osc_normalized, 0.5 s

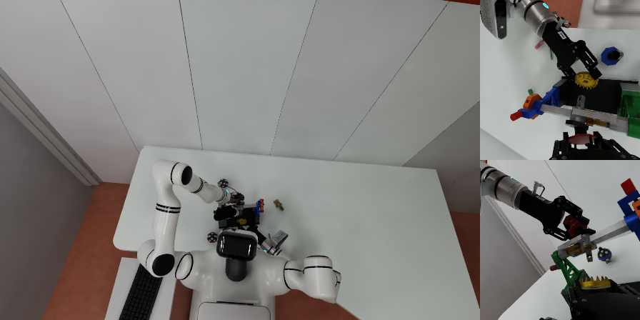R 277 -6 97, 63 77 -8, 63 -56 -54, 48. L 357 27 184, 29 -36 -89, -19 88 -42, 42. Camera -161 6 1423, 51 2 -86, 8 -100 3

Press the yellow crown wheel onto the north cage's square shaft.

[0.038, 0.006, 0.042, -0.017, 0.020, 0.001, 0.91, -0.011, -0.016, 0.013, 0.290, 0.059, 0.267, 1.00]
